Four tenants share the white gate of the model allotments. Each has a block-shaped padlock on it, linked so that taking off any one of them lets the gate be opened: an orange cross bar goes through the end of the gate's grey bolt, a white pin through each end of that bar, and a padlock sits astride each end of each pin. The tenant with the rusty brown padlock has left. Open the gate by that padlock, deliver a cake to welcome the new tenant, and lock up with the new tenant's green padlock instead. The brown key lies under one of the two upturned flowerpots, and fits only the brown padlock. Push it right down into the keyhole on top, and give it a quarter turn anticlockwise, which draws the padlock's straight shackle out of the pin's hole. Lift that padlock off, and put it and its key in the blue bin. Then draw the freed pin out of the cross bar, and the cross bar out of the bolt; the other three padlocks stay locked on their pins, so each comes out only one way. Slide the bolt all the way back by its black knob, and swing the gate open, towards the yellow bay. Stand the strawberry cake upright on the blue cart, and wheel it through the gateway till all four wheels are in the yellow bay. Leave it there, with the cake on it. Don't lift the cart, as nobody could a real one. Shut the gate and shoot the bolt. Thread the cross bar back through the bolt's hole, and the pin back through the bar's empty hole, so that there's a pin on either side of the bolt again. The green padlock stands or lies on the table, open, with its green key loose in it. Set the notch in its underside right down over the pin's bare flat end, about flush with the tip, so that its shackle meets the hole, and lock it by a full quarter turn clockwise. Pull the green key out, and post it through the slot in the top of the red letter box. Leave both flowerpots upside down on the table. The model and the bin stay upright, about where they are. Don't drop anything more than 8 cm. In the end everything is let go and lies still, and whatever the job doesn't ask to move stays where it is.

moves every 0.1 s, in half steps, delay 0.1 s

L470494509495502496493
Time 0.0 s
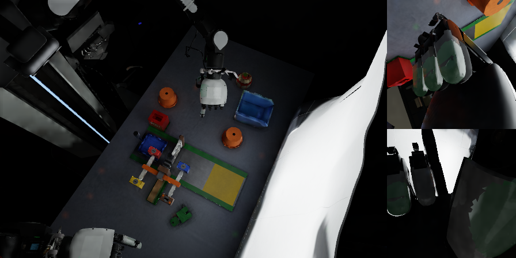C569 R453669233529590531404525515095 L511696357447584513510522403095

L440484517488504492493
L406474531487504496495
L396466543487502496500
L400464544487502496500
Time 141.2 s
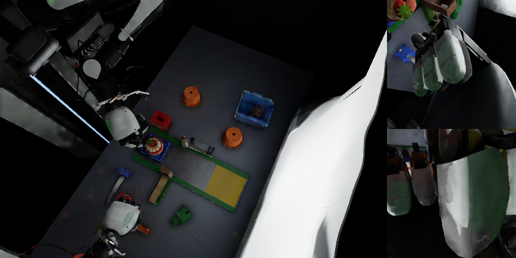C569 R443708249455587522456500410022 L453681317492600496538500407074

L521494500498496493500
L518494502500496494500
L520494502501496492500
L520494502501494492500
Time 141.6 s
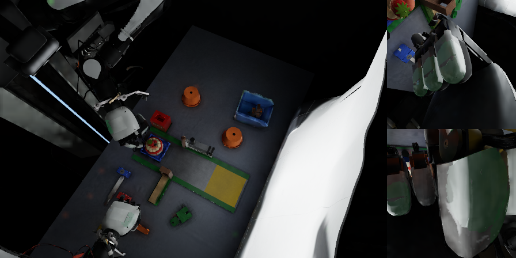C569 R443708249455587522456500410022 L453681317492600496537499407074

L519494500500494494500
L519496500500496494500
L521494500498496493500
L521494500499496491500
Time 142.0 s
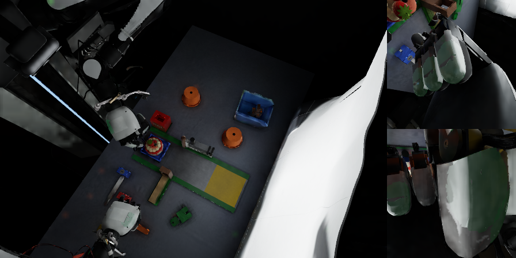C569 R443708249455587522456500410022 L453681317492600497538500407074

L521494500499496491500
L519494500500496494500
L520494502500496494500
L520494502499496491500
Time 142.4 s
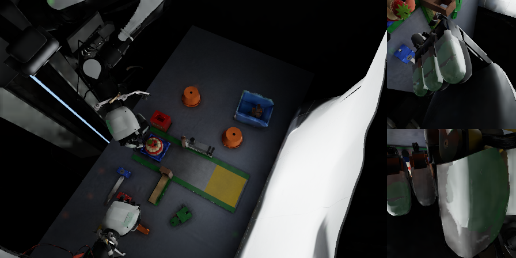C569 R443708249455587522456500410022 L453681317492600496537500407074

L521494500499496491500
L521508500500494494493
L521522500500496494493
L523530499501496492487
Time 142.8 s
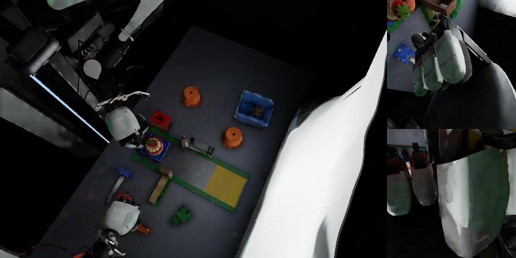C569 R443708249455587522456500410022 L454682317492600496538499407074

L521532498501496492487
L517518499501498492487
L517504499501498492487
L518496497498496493487
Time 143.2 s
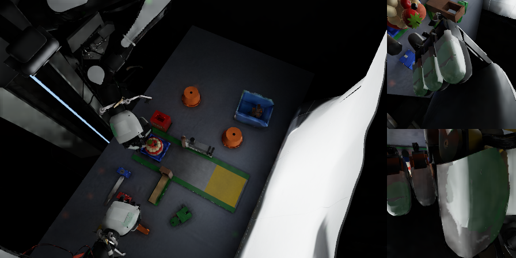C569 R443708249455587522456500410022 L454688317492600497538500407059

L520494498498496493487
L521494500498496493487
L521494500499496491490
L521494500501496492494
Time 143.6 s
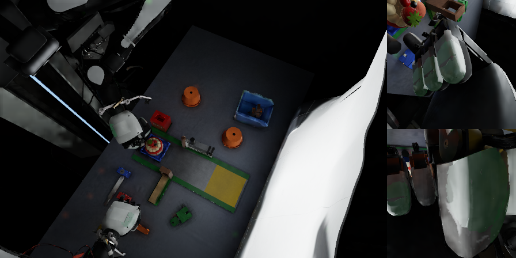C569 R443708249455587522456500410022 L454688317492600496538499407044

L518496502500496494500
L519496500498496493500
L521494500499496491500
L521494500501496492500
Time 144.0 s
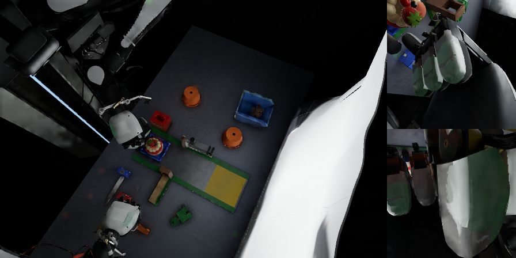C569 R443708249455587522456500410022 L454688317492600496538499407039

L519494500500496494500
L519494500498496493500
L521494500499496491500
L521494500499496491500
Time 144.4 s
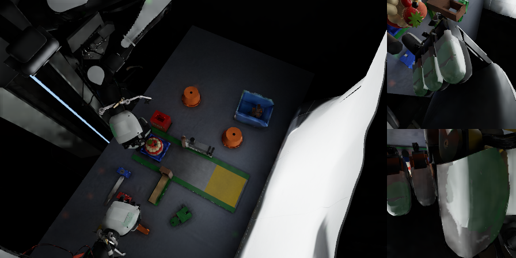C569 R443708249455587522456500410022 L454688317492600496538500407039

L521494500498496493500
L521494500499496491495
L521494500501496492495
L519496500500496494489
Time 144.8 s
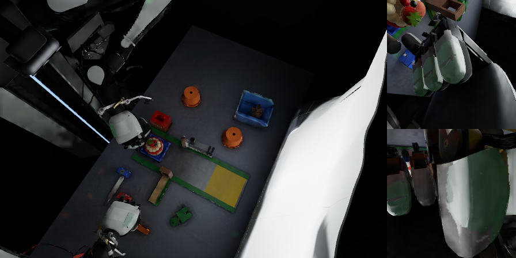C569 R443708249455587522456500410022 L454688317492600496537499407037

L519494500498496493489
L521494500499496491489
L521494500499496491489
L519494500500496494489
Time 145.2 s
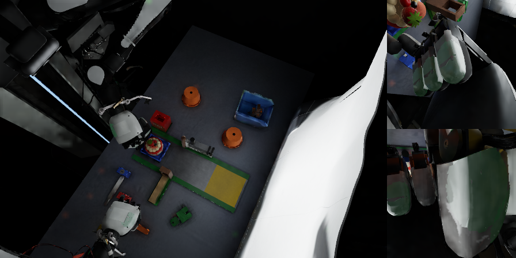C569 R443708249455587522456500410022 L454688317492600496537499407024

L519494500500496494490
L521494500498496493492
L521494500499496491493
L521494500499496491495
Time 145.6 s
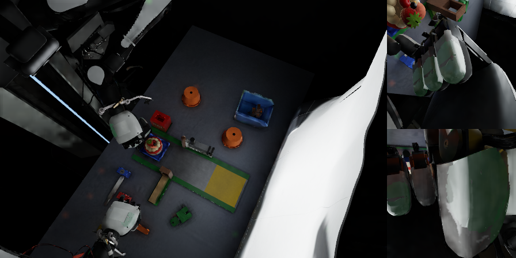C569 R443708249455587522456500410022 L454688317492600496537500407016

L520494498499496491495
L534494492499496491505
L549494484498496493500
L576494474501494492500
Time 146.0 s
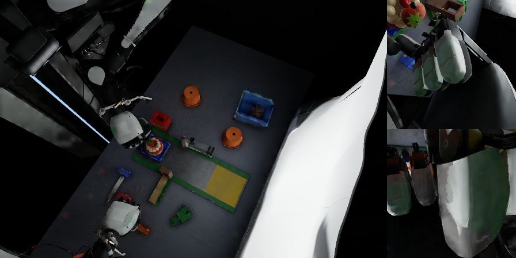C569 R443708249455587522456500410022 L455688316492600496537499407016

L590494468501494492500
L603494461500494494500
L609496461500494494500
L611496462501494492500
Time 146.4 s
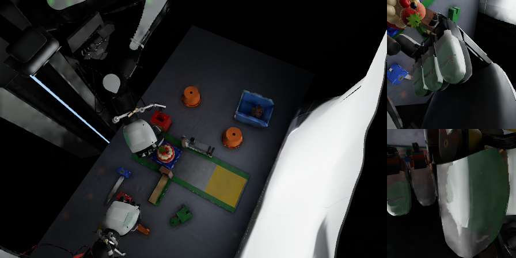C569 R443708249455587522456500410022 L468688309492600497537500407016

L611496462501494492500
L609496461501494492500
L611496462501492492500
L611496462502492492500
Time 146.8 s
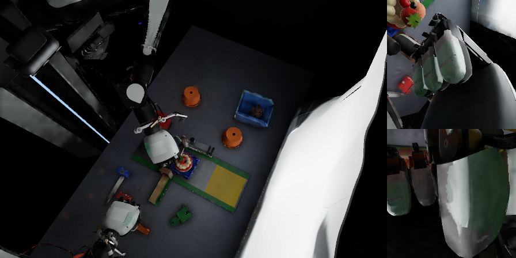C569 R443708249455587522456500410022 L484688300492600496536500407016

L608496463502494492500
L606498462502494494500
L604498462502494494500
L604498462502494494500
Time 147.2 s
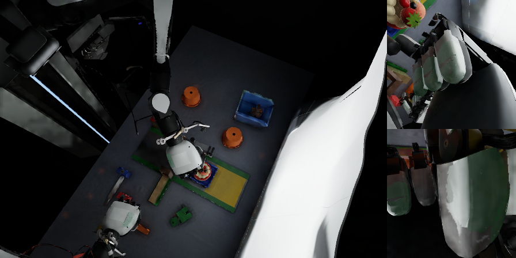C569 R443708249455587522456500410022 L501688292492600497536500407016

L601500461504494495500
L592502466504494495500
L583502470503492497500
L552502483503494497500
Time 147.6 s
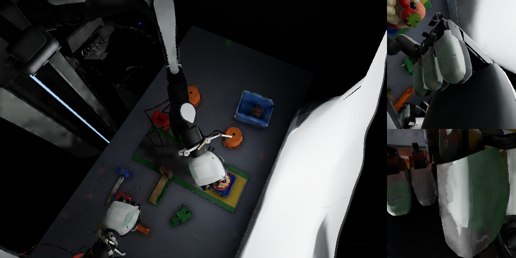C569 R443708249455587522456500410022 L517688284492600497536500407016

L526502498503494497500
L513502506504496495500
L514502509506496495500
L515502511506498494500
